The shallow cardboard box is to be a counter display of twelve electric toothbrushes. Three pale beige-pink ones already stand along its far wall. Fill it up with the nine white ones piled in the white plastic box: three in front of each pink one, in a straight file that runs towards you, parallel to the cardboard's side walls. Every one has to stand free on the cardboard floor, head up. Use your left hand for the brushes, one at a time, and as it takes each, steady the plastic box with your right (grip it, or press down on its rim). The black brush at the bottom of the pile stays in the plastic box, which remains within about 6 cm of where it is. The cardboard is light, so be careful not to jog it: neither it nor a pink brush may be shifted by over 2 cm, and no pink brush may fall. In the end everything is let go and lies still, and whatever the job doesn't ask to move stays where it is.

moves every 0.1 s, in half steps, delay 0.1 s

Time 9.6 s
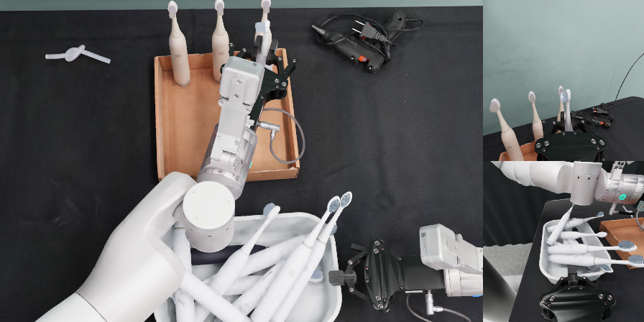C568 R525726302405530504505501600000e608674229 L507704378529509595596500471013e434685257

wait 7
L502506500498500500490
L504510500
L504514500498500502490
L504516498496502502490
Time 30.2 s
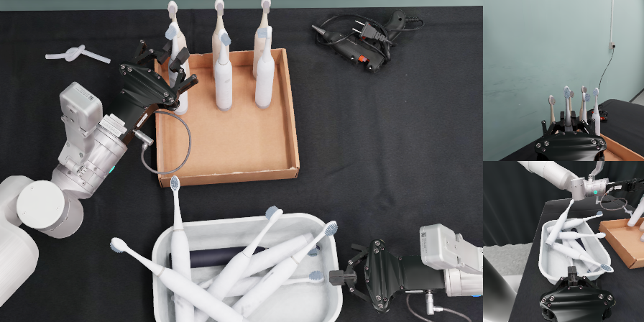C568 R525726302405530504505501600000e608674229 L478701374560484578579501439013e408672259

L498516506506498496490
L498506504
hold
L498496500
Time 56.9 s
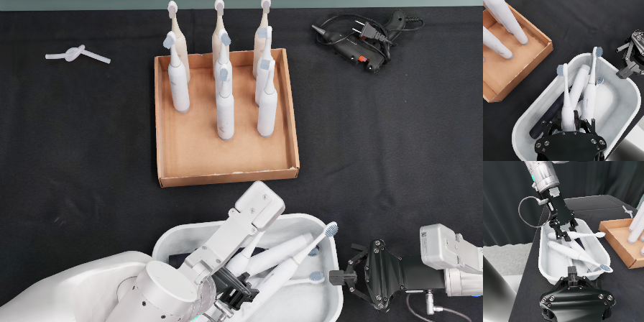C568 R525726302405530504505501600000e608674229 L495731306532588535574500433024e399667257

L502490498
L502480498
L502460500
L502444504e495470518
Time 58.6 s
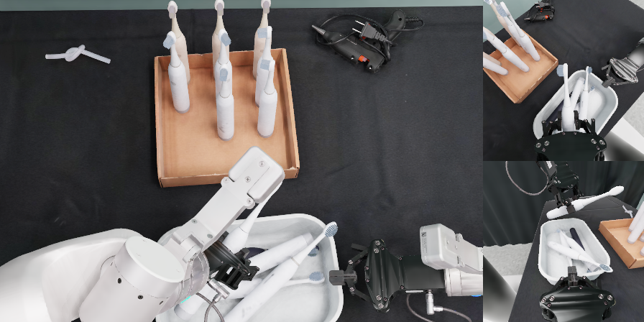C568 R525726302405530504505501600000e608674229 L494708310535585540574501433024e395656261

L471456586529492480490
L468462590531490478490
L465486586533492476490
L461504585535492476490
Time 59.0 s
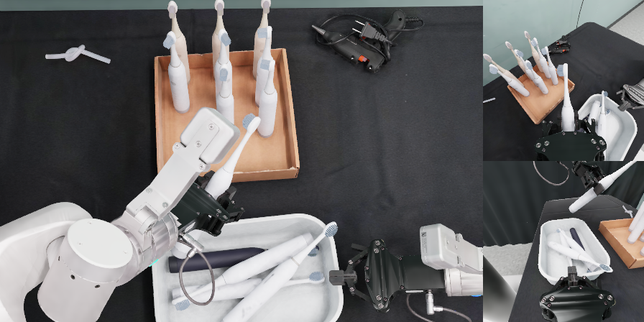C568 R525726302405530504505501600000e608674229 L490699328545567559577503437024e389656255

L459526577533490478490
L461532577533490476490
L461538575533492476490
L459538577535490476490
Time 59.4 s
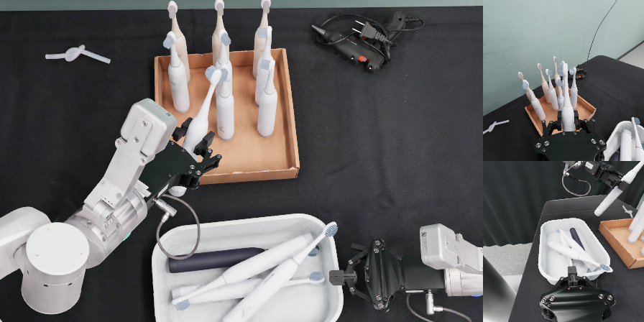C568 R525726302405530504505501600000e608674229 L484700345552538576581505442024e386660249

L470542568533492476490
L478548562531492478490
L489554547527492480490
L500558532523494483490
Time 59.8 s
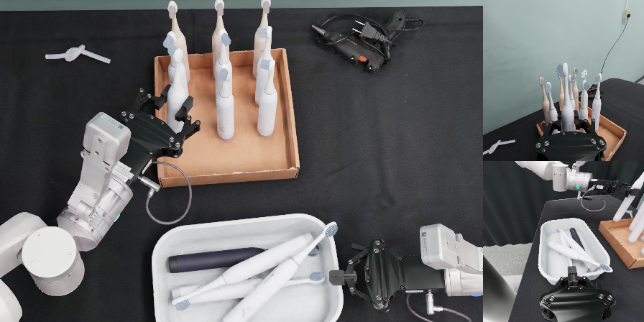C568 R525726302405530504505501600000e608674229 L478706359552507585585504448024e393669249

L505548518515496489490
L505536510508496494490
L504516506
L502506502
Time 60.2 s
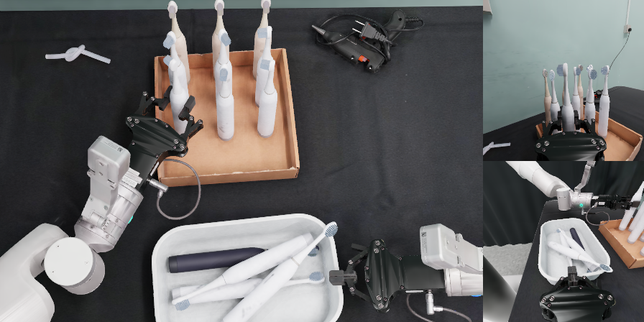C568 R525726302405530504505501600000e608674229 L478714363549495587587502451024e403677251

hold
hold
L500504500502500500490
L500508498504500500490
L500512498
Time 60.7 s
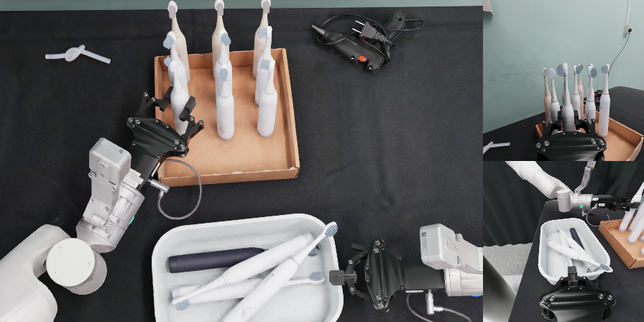C568 R525726302405530504505501600000e608674229 L478714363549493587587503451024e404678251

L502514498
L502514500
L502514500
L502514500
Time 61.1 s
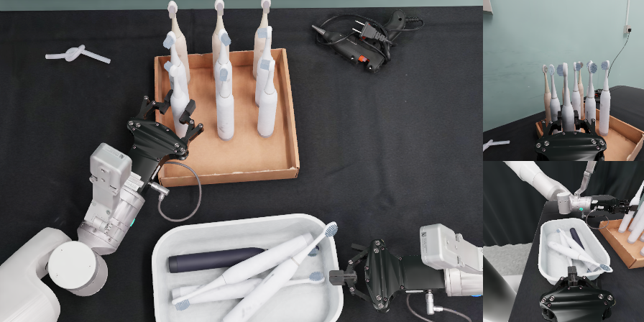C568 R525726302405530504505501600000e608674229 L478716363549493587587503451024e406679251

L502514498
L502516498
L502518498
L500500500500500500490
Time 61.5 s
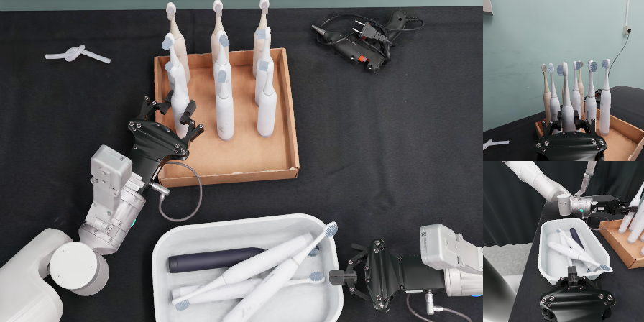C568 R525726302405530504505501600000e608674229 L478717363549491587587503451024e407679251

hold
hold
hold
hold
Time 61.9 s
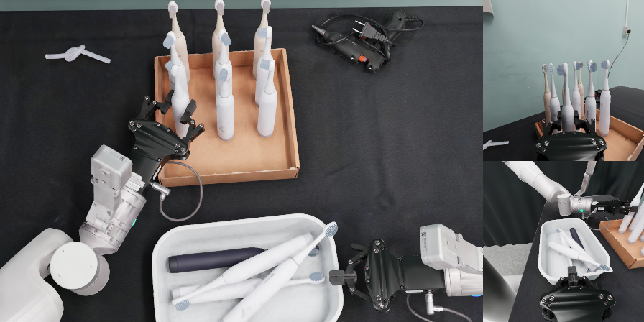C568 R525726302405530504505501600000e608674229 L478717363549491587587503451024e407679252

L500504500500500500515
L500504500500500500515
L500502500500500500512
hold
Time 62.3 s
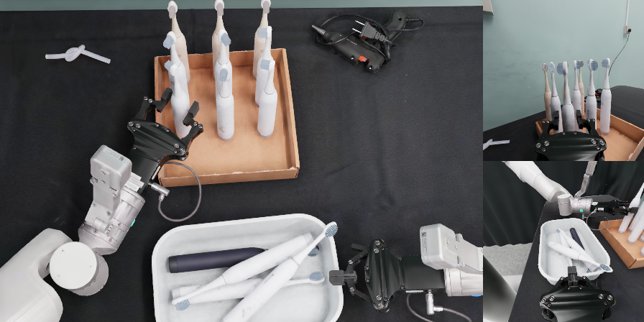C568 R525726302405530504505501600000e608674229 L478717363549492587587503451036e407680252

hold
hold
hold
L496496494
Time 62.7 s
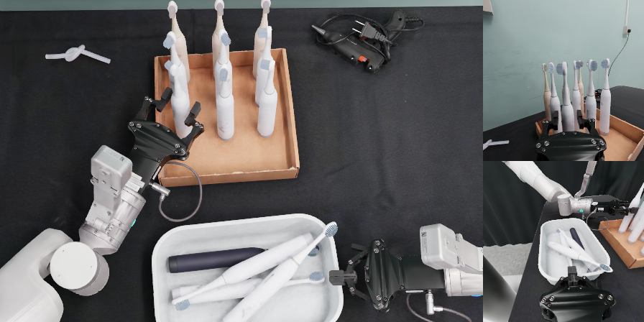C568 R525726302405530504505501600000e608674229 L478717363549492587587503451038e407679251

L493494486
L484488471
L481486457498500504500
L494488442489502513500
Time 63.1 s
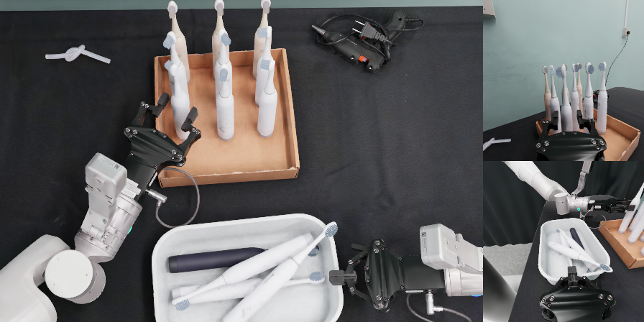C568 R525726302405530504505501600000e608674229 L477715359549491587587503451038e402678249

L510492431481504519500
L533490420476506526500
L547494417470504534500
L557490414468506534500
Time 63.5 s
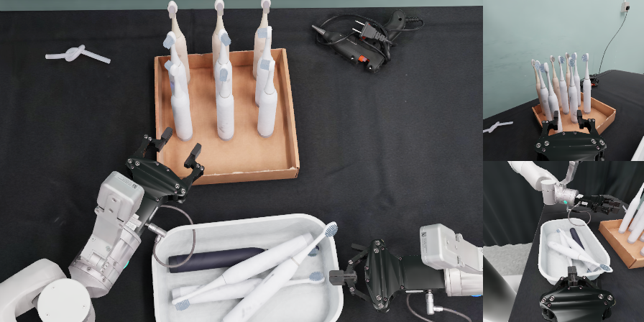C568 R525726302405530504505501600000e608674229 L480716345549515586585510449038e391671245

L557488414468508534500
L559492418470506534481e509500513
L565494424472506534481e532518526
L580502431470506530487
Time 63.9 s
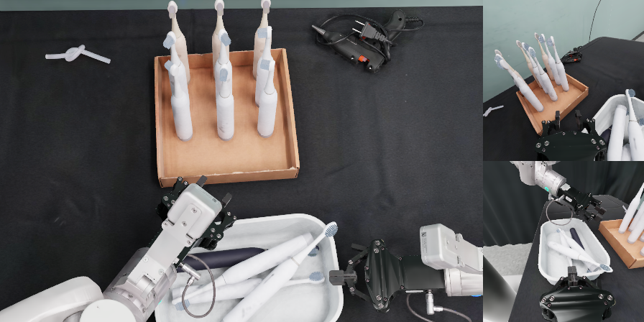C568 R525726302405530504505501600000e608674229 L490718328543548576580519443027e391668247

L586506440470508530500
L589508448472508530500
L587508452474506530500
L576508461479504523500
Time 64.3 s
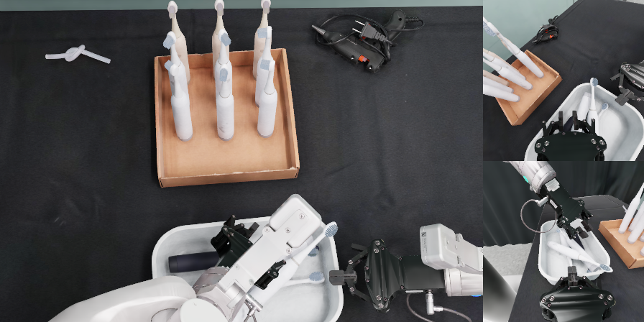C568 R525726302405530504505501600000e608674229 L505722314530574560572523435019e407675256

L564508468483504519500
L541508479487502515500e560486536
L529502488492502506500e535468540
L508496505
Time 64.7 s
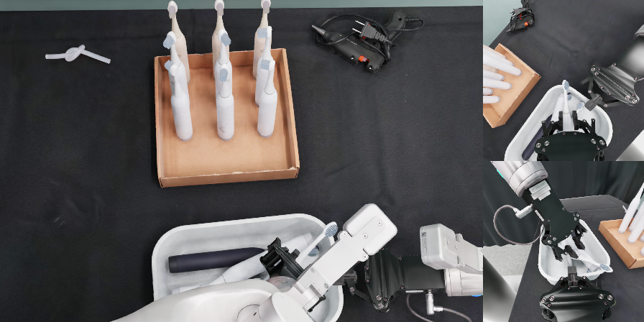C568 R525726302405530504505501600000e608674229 L517724307522584549568523430019e424678262

L500498506
L498500504
hold
L498498504
L498498502
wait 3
L498504504496498502508
L496510506492498502508
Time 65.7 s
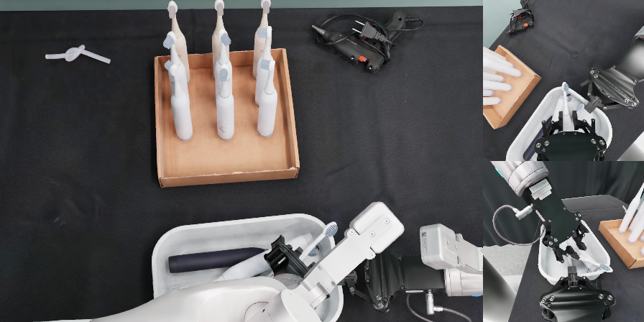C568 R525726302405530504505501600000e608674229 L517724307520585549568524430020e425675265

L497510508492500501505e498466524
L499512508494500500500e496458530
L493510516498500504500
L495512510496500502500
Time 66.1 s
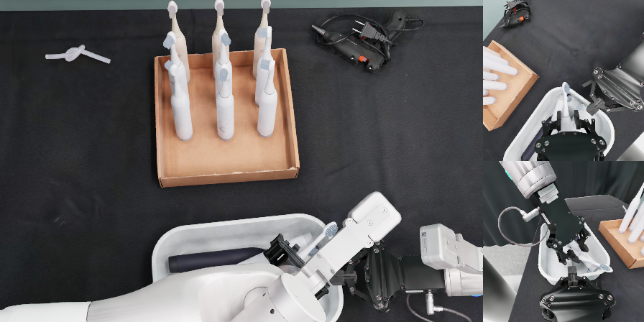C568 R525726302405530504505501600000e608674229 L517727309520587545568521429026e425670269

L500510504494500500500e501470520
L502512506e504464524
L499508514
L501512508
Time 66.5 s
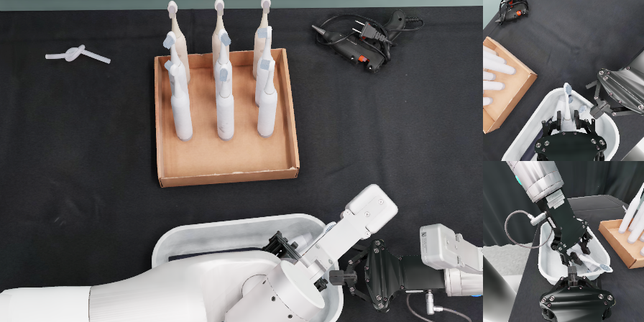C568 R525726302405530504505501600000e608674229 L517729310519589542568519429026e425665272

L502510504
L504510502e507482512
L504514502e509480513
L502508506
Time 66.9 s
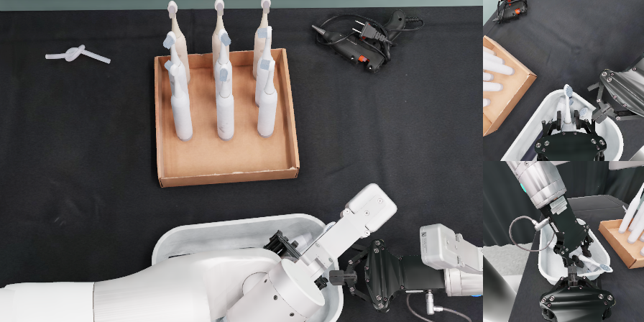C568 R525726302405530504505501600000e608674229 L517731311519589542568519429026e426664273

L500504504
hold
hold
hold
